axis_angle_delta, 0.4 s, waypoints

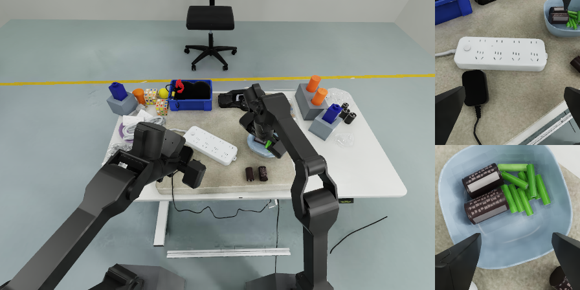R 463 -147 141, 28 -23 -93, -73 -68 -5, 61. L 324 111 231, 67 -35 -65, -47 -89 0, 85. Camera 9 11 733, 58 1 -81, 5 -100 2

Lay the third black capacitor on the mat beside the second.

right position: 4.6 0.0 0.1; rotation: -0.26 -0.17 0.95 18.3; gripper: 6.1
left gripper: 8.6
